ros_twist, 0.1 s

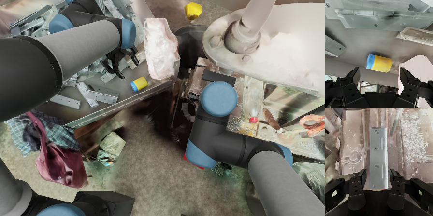R 472 -74 89, 38 -1 -92, -3 -100 0, 43. L 532 239 74, -24 -52 -82, 91 -42 0, 70. Camera 151 -6 759, 36 11 -93, 28 -96 0

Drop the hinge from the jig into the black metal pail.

right_twist: {linear: {x: -0.004, y: 0.000, z: -0.003}, angular: {x: 0.00, y: -0.03, z: 0.02}}
right_gripper: {position: 0.003}
left_twist: {linear: {x: 0.000, y: 0.000, z: 0.000}, angular: {x: 0.00, y: 0.00, z: 0.00}}
left_gripper: {position: 0.071}
